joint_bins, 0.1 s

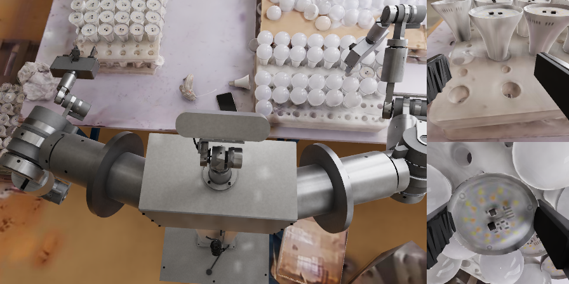R joints 150 -51 -99 -71 26 129 -40, 566 -518 180, 0 0 -100, 71 -71 0, 61. L joints 94 64 -90 -106 15 40 -36, 579 599 176, 94 -1 -34, 0 -100 1, 69. Camera -249 4 1370, 35 2 -94, 6 -100 0

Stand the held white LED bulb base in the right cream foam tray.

124 128 128 125 128 124 129 148 124 128 129 133 128 127 128 147
